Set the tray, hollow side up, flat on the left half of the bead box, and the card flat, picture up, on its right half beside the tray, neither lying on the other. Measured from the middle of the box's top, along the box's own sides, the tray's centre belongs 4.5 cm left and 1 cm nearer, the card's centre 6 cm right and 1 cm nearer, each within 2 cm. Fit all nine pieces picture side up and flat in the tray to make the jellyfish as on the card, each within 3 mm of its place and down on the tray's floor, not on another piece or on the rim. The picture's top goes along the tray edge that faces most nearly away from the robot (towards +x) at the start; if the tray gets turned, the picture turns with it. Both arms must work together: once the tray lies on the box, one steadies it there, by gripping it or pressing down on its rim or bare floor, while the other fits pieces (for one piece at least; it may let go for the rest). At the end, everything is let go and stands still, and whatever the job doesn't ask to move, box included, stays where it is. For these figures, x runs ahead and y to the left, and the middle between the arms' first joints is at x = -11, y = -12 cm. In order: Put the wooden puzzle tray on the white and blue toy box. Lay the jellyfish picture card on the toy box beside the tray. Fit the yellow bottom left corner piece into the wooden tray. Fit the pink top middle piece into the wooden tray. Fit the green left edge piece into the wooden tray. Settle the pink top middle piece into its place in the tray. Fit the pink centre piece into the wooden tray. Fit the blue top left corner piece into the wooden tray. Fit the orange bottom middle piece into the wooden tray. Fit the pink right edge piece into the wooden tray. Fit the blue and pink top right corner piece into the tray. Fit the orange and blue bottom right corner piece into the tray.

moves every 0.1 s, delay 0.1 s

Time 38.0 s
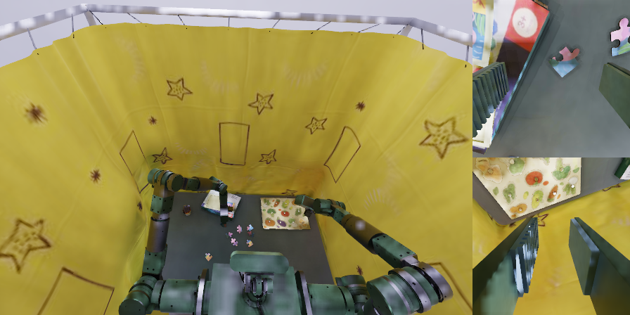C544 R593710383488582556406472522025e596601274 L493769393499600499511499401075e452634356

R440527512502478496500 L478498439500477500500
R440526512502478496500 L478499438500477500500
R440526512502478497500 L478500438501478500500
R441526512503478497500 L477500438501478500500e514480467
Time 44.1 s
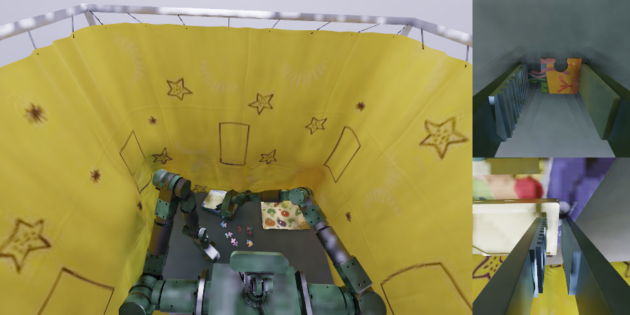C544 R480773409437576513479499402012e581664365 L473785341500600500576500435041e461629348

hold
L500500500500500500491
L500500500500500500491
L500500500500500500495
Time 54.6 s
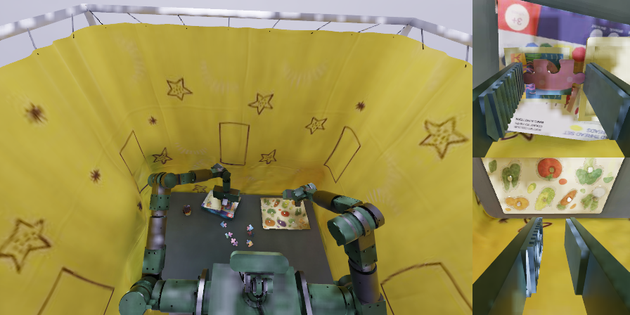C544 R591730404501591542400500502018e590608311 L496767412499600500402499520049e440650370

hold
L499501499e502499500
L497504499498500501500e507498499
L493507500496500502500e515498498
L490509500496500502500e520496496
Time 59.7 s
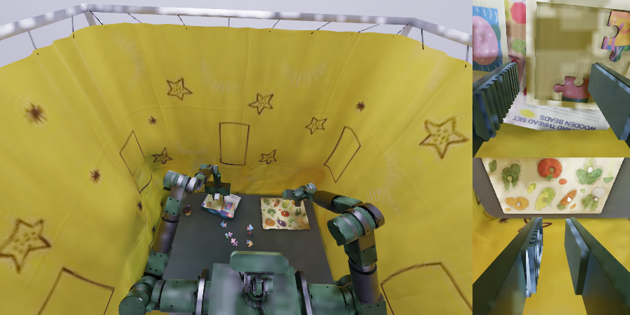C544 R591730404501591542400500502018e590608311 L484769421501600500400501507057e465643359

L524500437500485500500e515472468
L524499438501485500500e511475469
L524500437501485500500
L524501437500485501500
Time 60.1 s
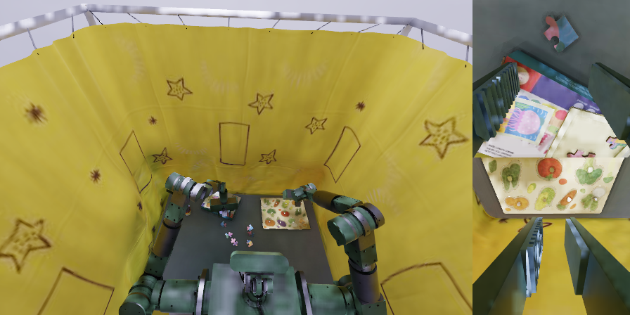C544 R591730404501591542400500502018e590608311 L494770392501600500401501483057e473632345

L518511449500486501500
L514521461501488500500e510503494
L508521479500492500500e501508508
L502518495500496500500
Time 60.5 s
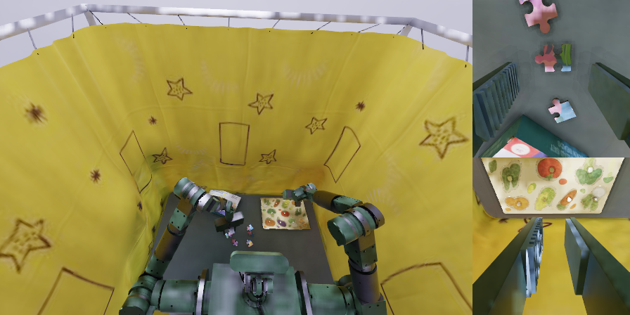C544 R591730404501591542400500502018e590608311 L501775373500600501406500465057e481630335

L500513500
L499508499
L500503500e493502508
Le493501506
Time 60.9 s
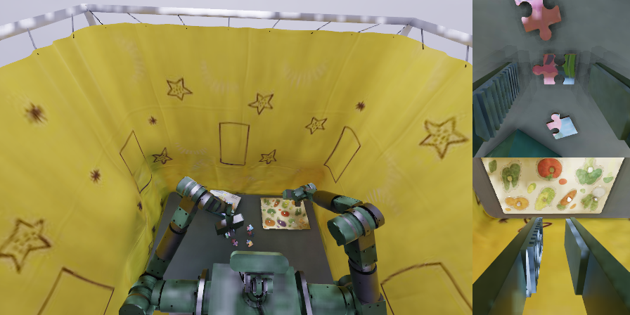C544 R591730404501591542400500502018e590608311 L502780372500600501408500461057e481633339

hold
hold
hold
L500502500500500500492
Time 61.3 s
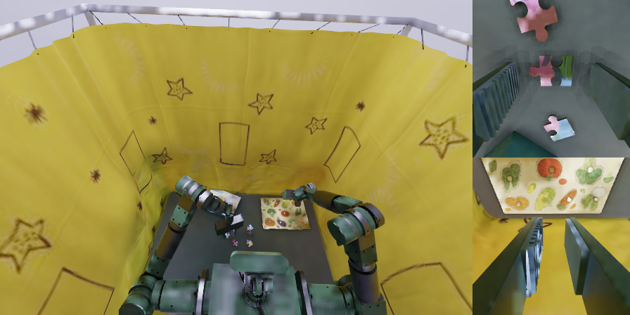C544 R591730404501591542400500502018e590608311 L501781371499600500408500461057e480633340

L500504500499500500492
L501507501
L501510502
L500508501e493506512
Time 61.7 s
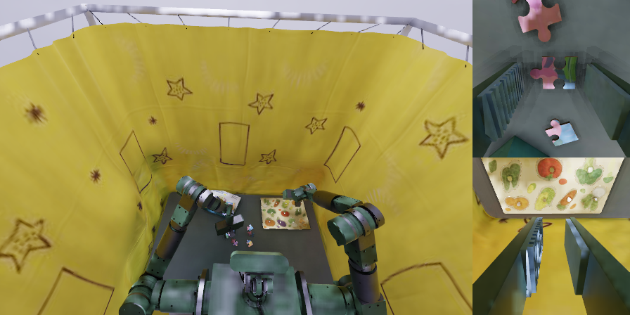C544 R591730404501591542400500502018e590608311 L502783372500600500408500461050e480634342

L500505500e490504511
L500503500
hold
hold
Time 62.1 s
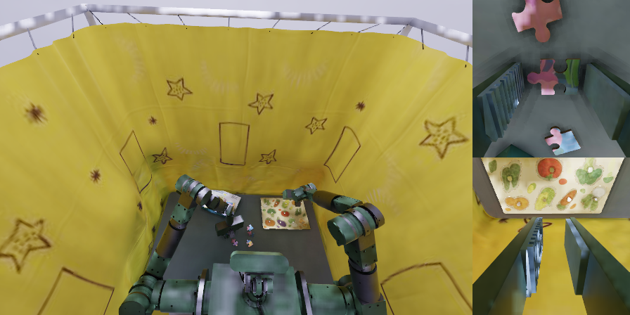C544 R591730404501591542400500502018e590608311 L502785372499600499408499461050e478636345

hold
R500500500500500500506 L500500500500500500483
R500500500500500500506 L500500500500500500483
L500500500500500500494
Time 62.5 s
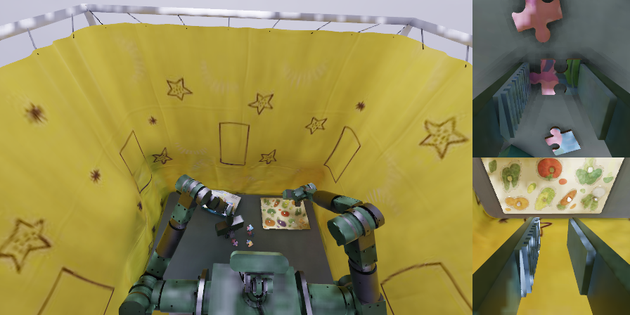C544 R591730404501591542400500502022e590608311 L502785372499600499408499461039e478636345

L500500500500500500495
R493502500500497500500 L500492500500501500495e490495502
R485504500501495500500e504500503 L500485500500502500505e486490499
R468508501502489500500 L497470507500507500500
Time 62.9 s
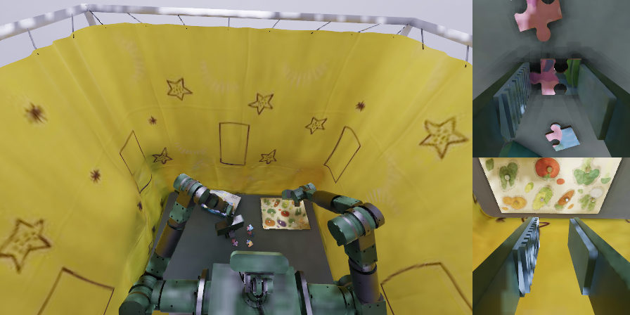C544 R590730404500590543400500500024e590608311 L502784372499600500408499462038e476636346

R453511501502484500500 L494457513500510500500
R442514501503481501500 L483468535501513499500
R435516501504478501500 L473483554501515499500
R433517500504477501500 L470493559500514500500
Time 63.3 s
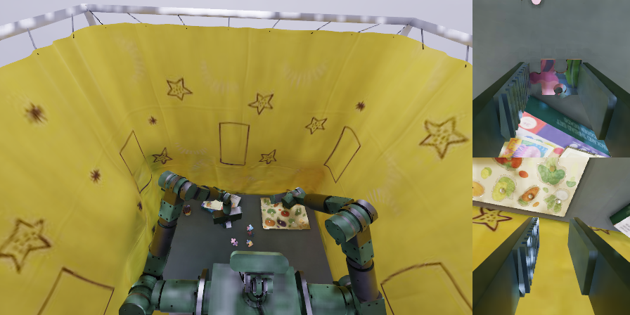C544 R568736404488588545403500474024e588610315 L497769383500600500402500479038e464629346

R432517500503477502500 L469497558499515500500
R432517501503478502500 L469498558499515500500
R433517501503478502500 L469497559500514500500
R433517500503477503500 L469502549500513500500
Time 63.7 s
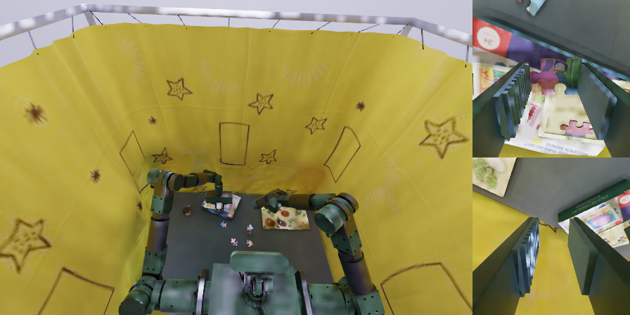C544 R538743406470585543418500442024e584617325 L484767410500600500400500503038e450636359

R432517500503477503500 L470508540500512500500
R432518499502478503500 L479511521500508500500
R433518499501478504500 L486513505499504500500
R435521500501478504500 L491509501
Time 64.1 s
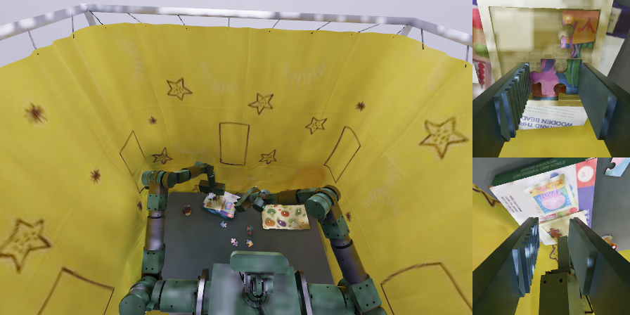C544 R508749406452581533444500417024e583629341 L473770424500600501402500517038e441644366

R435523501501478504500 L496506500
R448530501500480504500 L497504500
R461536502500483503500 L496504500
R479530502500489502500 L498502500
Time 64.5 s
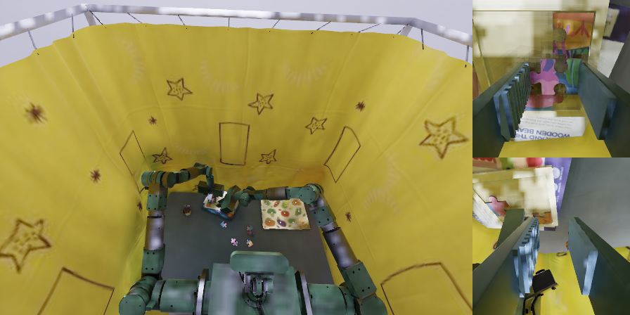C544 R482760408439578517474500404024e585652361 L471772424500600500402500519038e440646368

R493522499499494502500e510536519
R498515500e508523512
R500512500
R500507499
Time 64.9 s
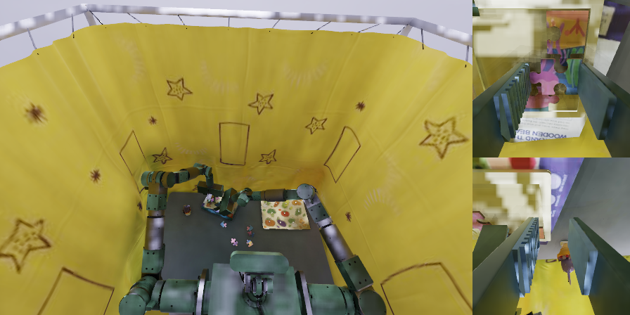C544 R479768408436576511482499402024e588666369 L471773424499600500402499519038e439646368

hold
hold
hold
R501501501
R501501502
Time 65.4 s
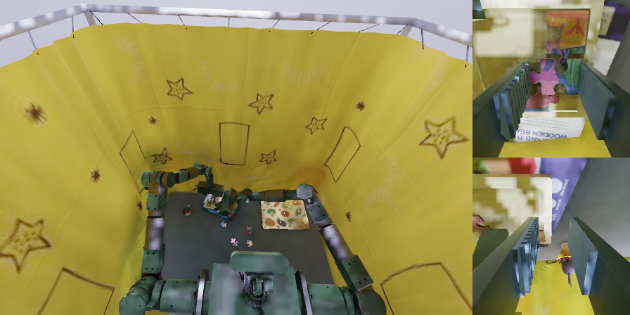C544 R479769408436576511482499402024e588667369 L471773424499600500402499519038e439646368

R502504502
R504506503
R503508502
R501508501
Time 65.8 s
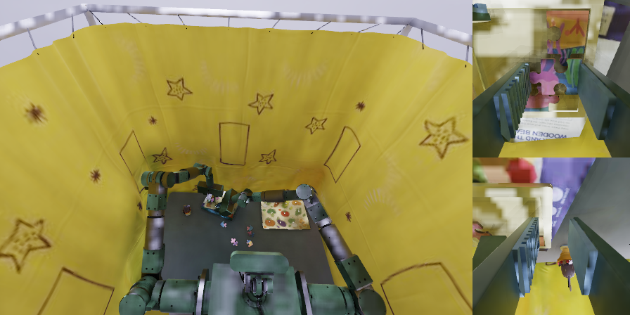C544 R479771408436576511482499402024e588669370 L471773424499600500402499519038e439646368

R500506500
R500503500e504508504
Re505507503
hold
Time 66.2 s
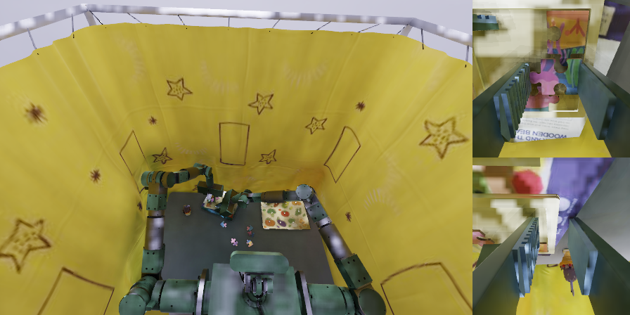C544 R479773409436576512482500402024e589671371 L471773424499600500402499519038e439646368

hold
hold
R500501500
R500502500
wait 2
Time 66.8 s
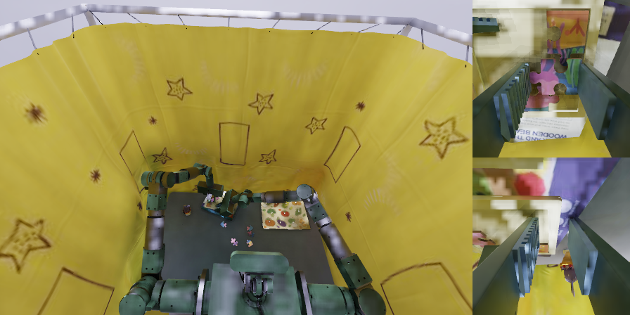C544 R479773409436576512482500402024e589672371 L471773424499600500402499519038e439646368

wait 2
R500500500500500500476
R500500500500500500476
R500500500500500500493
R500500500500500500493
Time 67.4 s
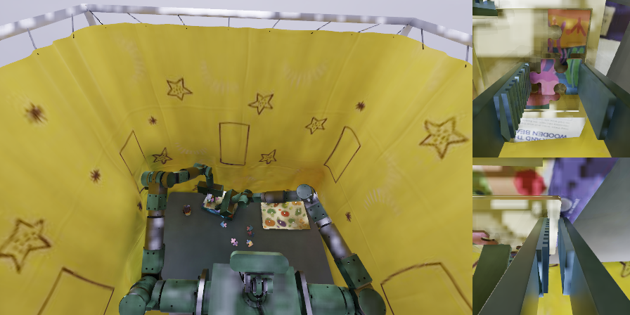C544 R479773409436576512482500402007e589672371 L471773424499600500402499519038e439647368

R500500500500500500493
hold
L499502499500498500500
L498505499500497500500
L497505499
L496504499
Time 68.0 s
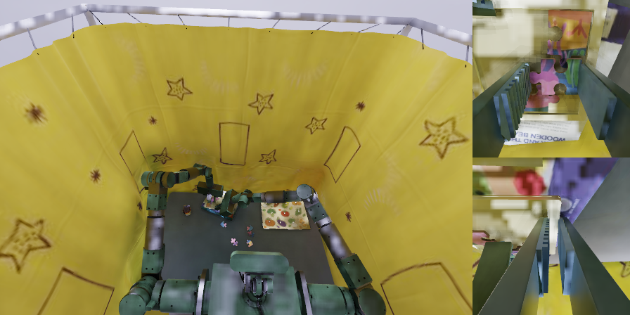C544 R479773409436576512482500402007e589672371 L470774424499600500401499517038e439647368

L498502500
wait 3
L500499501
L501497502500499500500
L500500501
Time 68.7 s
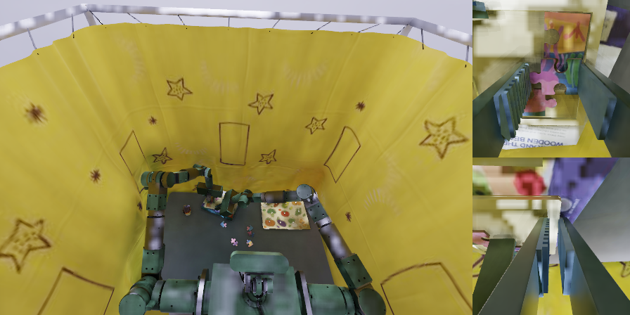C544 R479773409436576512482500402007e589672371 L470774424500600500401500516038e439647368

L497503500
L497502500
hold
hold
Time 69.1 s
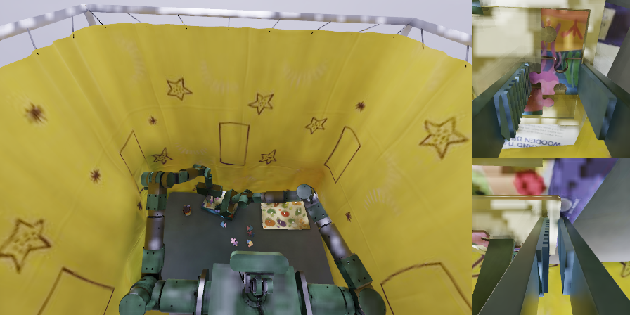C544 R479773409436576512482500402007e589672371 L469775424500600500401500516038e439647368

hold
L500500500500500500514
L500500500500500500508
hold
hold
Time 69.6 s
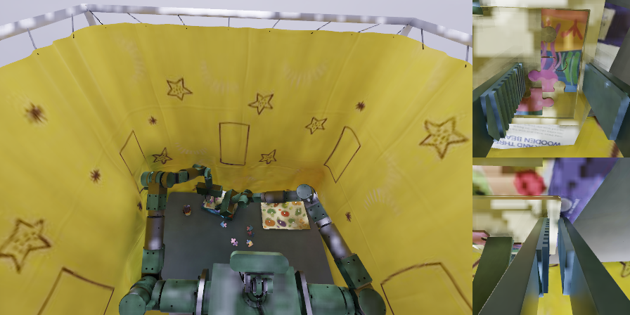C544 R479773409436576512482500402007e589672371 L469775424500600500401500516047e439647368

hold
hold
R500500500500500500514 L502496502503498499460
R500499500500500500511 L503491503505496499460
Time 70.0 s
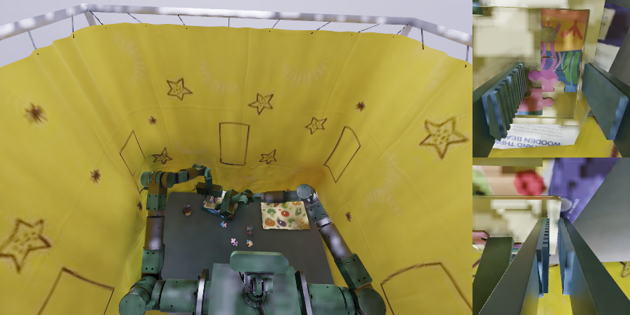C544 R479773409436576512482500402011e589672371 L469775424500600501401500515038e439647368

R501491500 L511492512508493499477
R501484500 L519496521512491499500
R514471498500504500500 L515498517510494499500
R528462496500508500500 L509499510506496500500
